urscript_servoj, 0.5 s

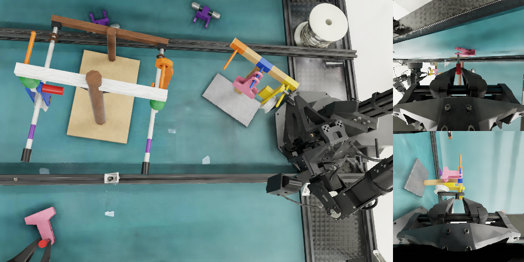R joints 72 -1 65 -39 106 78, 17 -342 162, 93 35 -7, 8 -2 100, 24. L joints -56 41 -7 47 99 45, -235 123 66, 81 -32 -48, 37 93 1, 12. Camera -171 -3 758, 22 -22 -95, -3 -97 22
servoj([1.2644, -0.0179, 1.1343, -0.6883, 1.8572, 1.3558]) # right
rq_move(180) # right
servoj([-0.9760, 0.7132, -0.1251, 0.8247, 1.7288, 0.7858]) # left
rq_move(217) # left

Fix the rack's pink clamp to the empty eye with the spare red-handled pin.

servoj([1.2216, 0.0908, 0.9783, -0.5992, 1.9218, 1.5425]) # right
rq_move(175) # right
servoj([-0.9398, 0.5910, -0.0768, 0.9014, 1.7183, 0.6852]) # left
rq_move(255) # left
